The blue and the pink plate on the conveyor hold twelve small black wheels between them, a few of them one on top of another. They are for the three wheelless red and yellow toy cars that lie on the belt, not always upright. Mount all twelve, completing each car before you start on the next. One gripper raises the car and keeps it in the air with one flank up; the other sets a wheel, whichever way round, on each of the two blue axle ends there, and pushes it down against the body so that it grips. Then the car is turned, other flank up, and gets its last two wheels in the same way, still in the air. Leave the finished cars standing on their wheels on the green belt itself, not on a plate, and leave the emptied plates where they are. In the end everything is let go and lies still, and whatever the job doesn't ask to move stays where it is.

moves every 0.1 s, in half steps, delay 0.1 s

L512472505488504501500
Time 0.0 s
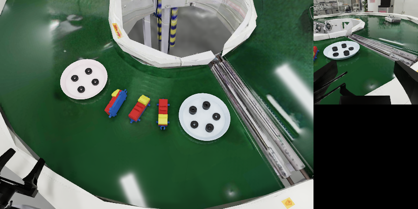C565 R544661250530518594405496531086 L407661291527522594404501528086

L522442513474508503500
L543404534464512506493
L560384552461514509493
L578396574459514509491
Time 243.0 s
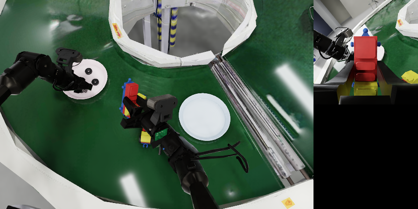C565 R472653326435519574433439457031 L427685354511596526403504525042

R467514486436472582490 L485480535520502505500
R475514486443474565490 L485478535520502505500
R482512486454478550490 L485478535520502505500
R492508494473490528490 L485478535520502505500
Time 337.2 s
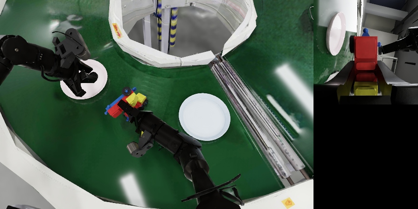C565 R471657327423506564519597513031 L453646341547582533452492588027

L557464374507530488490
L549500406502524491490
L544528440500516494490
L536550480499508496490
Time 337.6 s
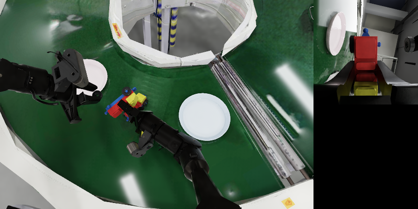C565 R471657327423506564519597513031 L461639322556578528467490594027

L532560502
L519542507496500499490
L510526506
L507518504
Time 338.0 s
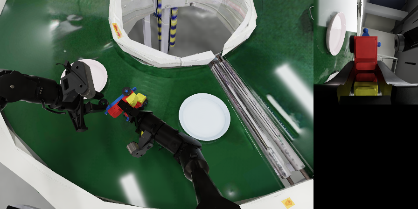C565 R471657327423506564519597513031 L463645320557577527469490595027

L507516504
L507516504
L507516504
L507516504
L507516504
L507514504
L505510503
L503504503
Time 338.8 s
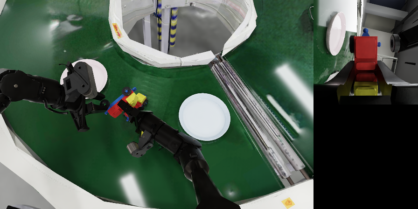C565 R471657327423506564519597513031 L464646320557578526469492595027

hold
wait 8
L502504499499500502490
L502510501
L502514501497500503490
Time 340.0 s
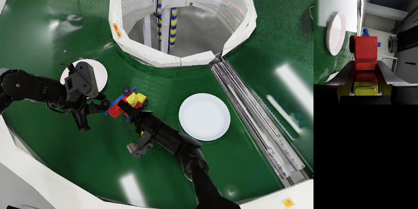C565 R471657327423506564519597513031 L464647320557578525469492595027

L504516499
L503510497
L501506498
L501504496
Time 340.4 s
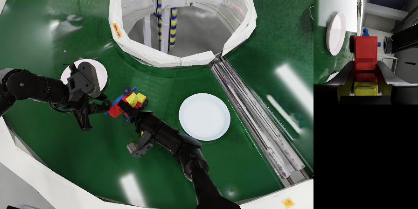C565 R471657327423506564519597513031 L464649321557579525469493595027

L501504496
L501504496
L501504496
L501504496
L499504496
L499504496
L498504499
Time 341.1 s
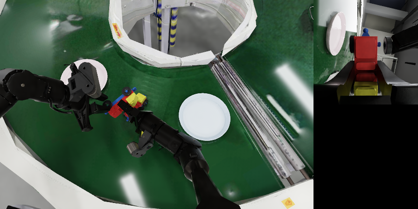C565 R471657327423506564519597513031 L465649320557579524469493595027

L498504499
L498504499
L498504499
L498504499
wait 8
L500500500498502501490
L500504500
L500506500
L500506500
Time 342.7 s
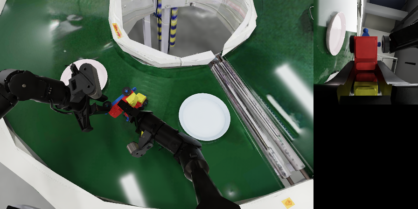C565 R471657327423506564519597513031 L465650320556579524469493595027

L502510501497502503490
L502516501495502504490
L505520503495502504490
L504520501495502504490
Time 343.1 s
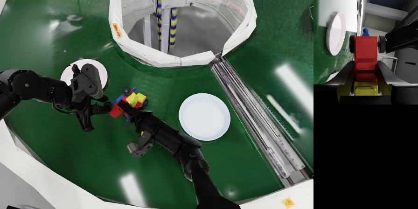C565 R471658327423506564519597513031 L465652321555580523469494595027

L504518501495502504490
L504518501495502504490
R498496501 L502516499494502502490
R498494499 L501514498
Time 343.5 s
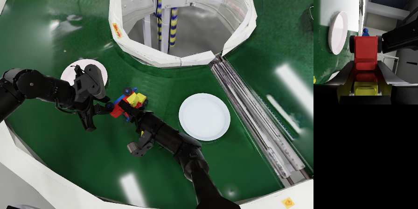C565 R472659328424508565520597512031 L465654321555581522469495595027

R495492497 L501512498
R495492497 L501512498
R495492497 L501512498
R495492497 L499506496
R495492497 L499502496498502501490
R495490497 L499496496
R497492497 L496492495500500500490
R498492499 L496492495
R498492499 L496494495
R498494499 L497496497
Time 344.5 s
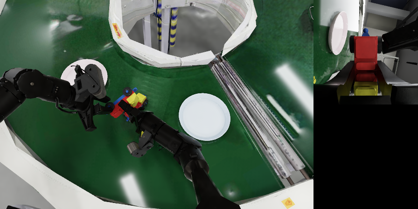C565 R472658328424507564520597512031 L465653321555581521469496595027

R498494499 L497496497
R498494499 L497496497
R498494499 L497496497
R498494499 L497496497
R498496501 L497498497
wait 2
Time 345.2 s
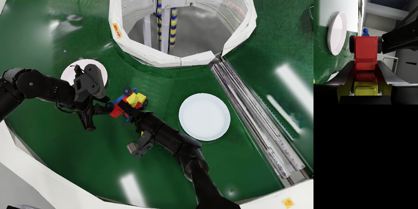C565 R472658327423507564519597513031 L465653321555581521469496595027

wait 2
L497500497500502500514
L496500495500500500512
L496498495500500500509
L497498497
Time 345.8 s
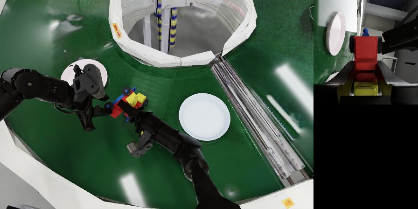C565 R471657327423506564519597514031 L465653321555581522469495595037

R502504501 L495496497
R502504501 L495494497502500499500
R502504501 L483472492
R502506501 L472450489
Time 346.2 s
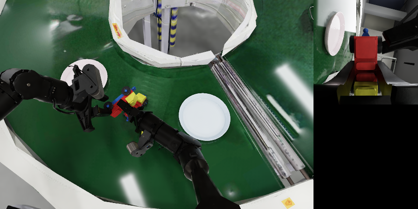C565 R471657328423505563518597514031 L465652320555581522469495595037

R502510501 L465430487
R505512503 L462418490505496496500
R504512501 L442438514511464493500
R504514501 L423464538513434488500
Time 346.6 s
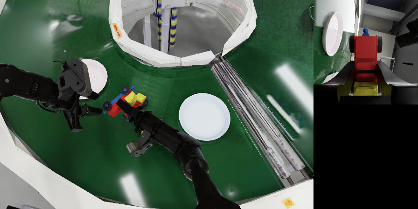C565 R471656327422504563518597515031 L459642318555580523468495595037

R504512501 L408514550510412485500
R504512501 L402550558508404483500
R504512501 L411582554503414487500
R504512501 L422596549501426487500
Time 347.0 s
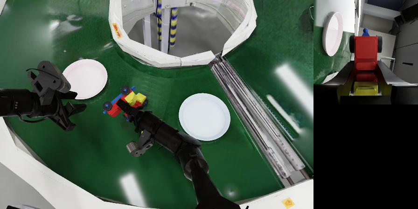C565 R471656327422504563518597515031 L445646322543577547429496571037

R504514501 L440582539504444491500
R504512501 L455564531506458492500
R504510501 L475532523507478496500
R504510501 L493510519506492498500
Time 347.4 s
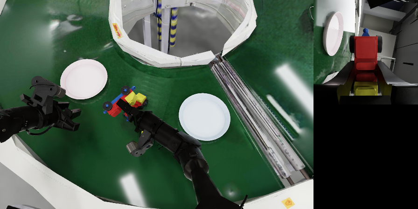C565 R471656328423505563518597515031 L435662325530578555411502545037

R504510501 L499496519507500502500
R504510501 L500492521509500502500
R504510501 L500492521509500502500
R504508499 L500492521509500502500
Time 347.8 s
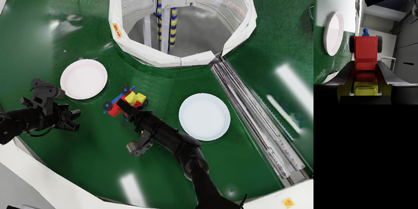C565 R471656328423505563518597514031 L434663324529578555410503543037

R502506499 L498492521509502502500
R502504499 L498492521509502504500
L499492519509502504500
L500492521509500504500
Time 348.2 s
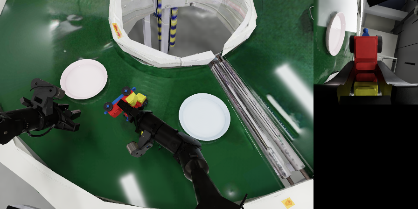C565 R471657328423506564519597513031 L434663324529578555410504543037

L498492521509500504500
L498492521509502504500
L500492521509502504500
L500492521509502504500
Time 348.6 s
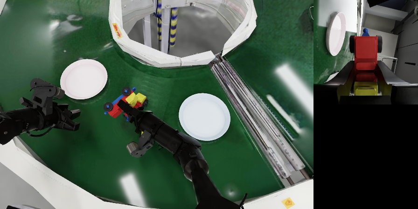C565 R471658327423506564519597513031 L434663325529578555409504542037

L500492521509502504500
R521502532488518501490 L500492521509502504500
R539506560474536503490 L500492521509502504500
R569512583457554510490 L500492521509502504500
R588512592448566516490 L500492521509502504500
R599512581442572524490 L501492518509502502500
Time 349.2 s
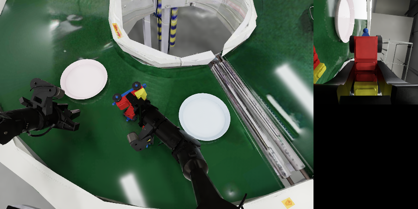C565 R480662335438517577518598492031 L434663325528578556409503542037

R603514565442574529490 L500494515506502500500
R600518541441574535490 L500498508
R596520523442574539490 L500500506
R584522497443574541490 L501498504
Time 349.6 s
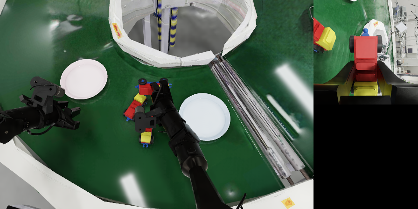C565 R498668343472540587491589456031 L434662326528577557410501543037

R575522479441572543490 L501498504
R561524456442572545490 L501498504
R548524441442570545490 L501498504
R533522423439568544490 L501498504
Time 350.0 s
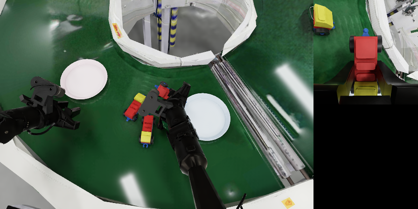C565 R509674336496566575446562443031 L434662326528577557410501543037

R518520408439566542490 L501500504
R499514390435564541490 L501500504
R489510378432562538490
R481508379436552532490
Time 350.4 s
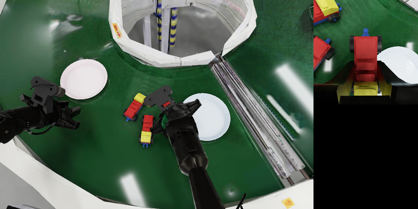C565 R509676320500588548413523457031 L434662327529576558410501544037

R477510380439544525490
R487530425460526513490
R501548465480512501490
R517540485492502492490
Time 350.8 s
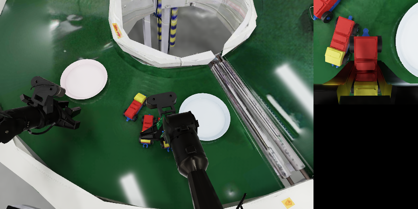C565 R502676305492596525403497478031 L434662327529576558410501544037

R527530484490498486490
R526524482489496484490
R524522483488496487490
R524522483488496487490
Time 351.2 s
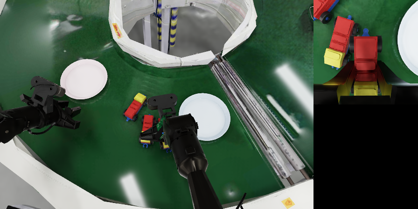C565 R502677306491596526402497479031 L434662327529576558410501544037

R524522483488494487490
R524522483488496487490
R524522483488496487490
R524522483488496487490
R524522483488494487490
R524522483490496486490
R524522481488496487490
R524522483488496487490
R524522483488496487490
R524522483488494487490
R524522483488494487490
R524522483488496487490
R524522483488496487490
R524522483488496487490
R524522483490496486490
R524522483488496487490
R524522483488496487490
R524522483490494486490
R524522483488496487490
R524522483488496487490
R529536484490496488490
R533548485492496488490
R536562482492496488490
R538566479490496488490
R536564480490496488490
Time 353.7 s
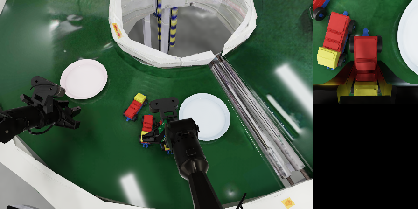C565 R503682305492596526402497480031 L434662327529576558410501544037

R533564478490494488490
R528556482490494488490
R524548483490494488490
R522538483489494489490
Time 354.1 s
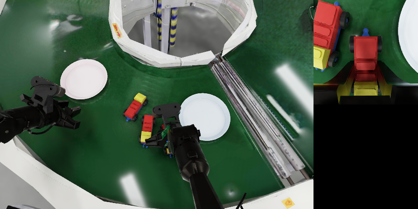C565 R505688304492596526402497481031 L434662327529576558410501544037

R522530483489494489490
R522524483489494489515
R522522483489494489515
R522522483489494489512
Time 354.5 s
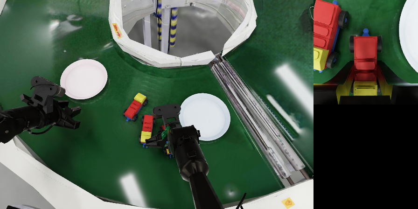C565 R505689304492596527402497481038 L434662327529576558410501544037

R522520483489494489500
R522518483489494489500
R522518483489494489500
R525496477487494489500
R525474470484494488500
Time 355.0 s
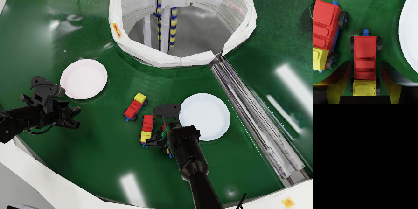C565 R505688304492596526402497481044 L434662327529576558410501544037

R533450470489496489500
R541432474495498491500
R573428478517510493500
R602430478536520496500
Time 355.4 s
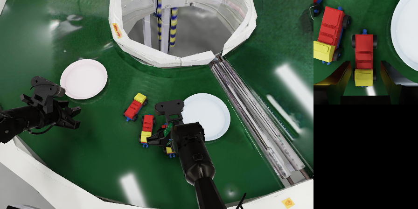C565 R507678303492596528402497482044 L434662327529576558410501544037

R620440467546526495500
R623448458548526495500
R600464458538522494500
R579478464529516492500
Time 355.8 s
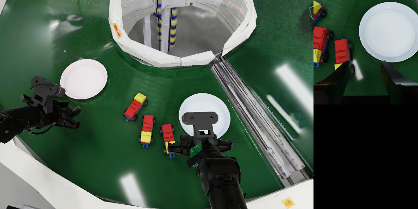C565 R522665298495583555400496498044 L434662327529576558410501544037

R546500477509506489500
R525518487497498488500
R513526494490494488500
R513530496490494488500
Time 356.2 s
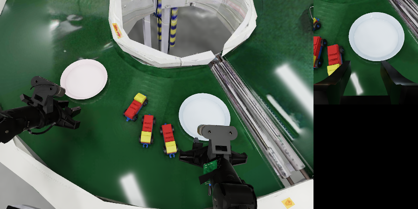C565 R528661295499577564400495504044 L434662327529576558410501544037

R513528496490496488500
R513528496490496488500
R512526499491496490500
R512526499491496490500
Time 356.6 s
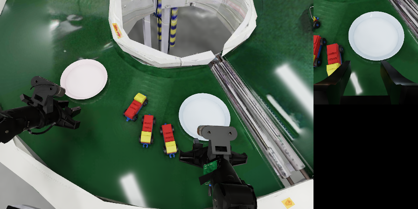C565 R528661295499577564400496503044 L434662327529576558410501544037

R512526499491496490500
R512526499490496488500
R512526499490496488500
R512526499491496490500
R512526499491494490500
R510526499491494490500
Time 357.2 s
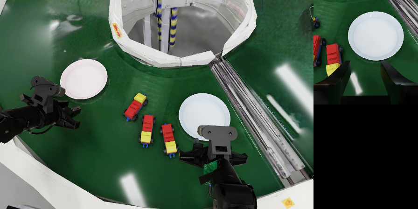C565 R528661295499577564400496504044 L434662327529576558410501544037

R512526499490494488500
R512526499490496488500
R512526499490496488500
R512526499491496490500
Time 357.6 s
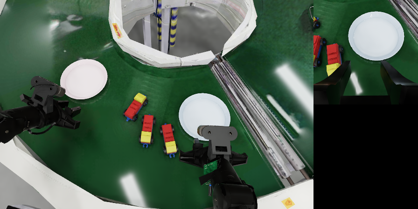C565 R528661295499577564400496503044 L434662327529576558410501544037

R510526499491496490500
R510526499491494490500
R510526499490494488500
R510526499490494488500
R512526499491496490500
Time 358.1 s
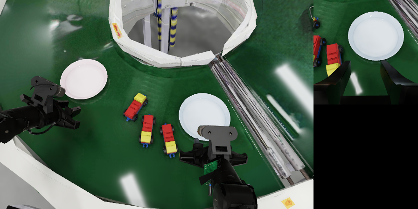C565 R528661295499577564400496503044 L434662327529576558410501544037

R510526499491496490500
R510526499491496490500
R512526499490494488500
R510526499491494490500
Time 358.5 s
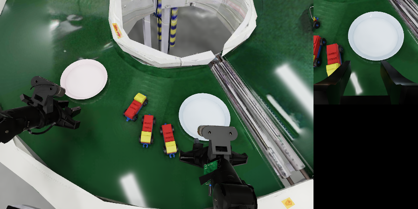C565 R528661295499577564400496503044 L434662327529576558410501544037

done
